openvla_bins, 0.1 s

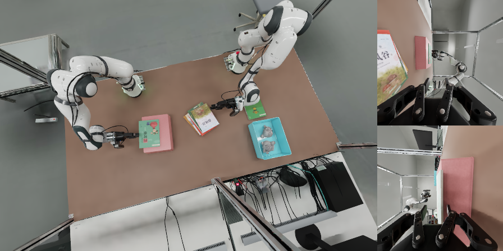R -407 78 1056, 98 -8 16, -14 22 96, 58. L 181 -143 980, -98 19 -4, 0 -21 -98, 45. Camera 1167, 0 -20 -98

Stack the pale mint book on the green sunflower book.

128 128 125 128 128 128 151 128 128 128 128 128 128 132
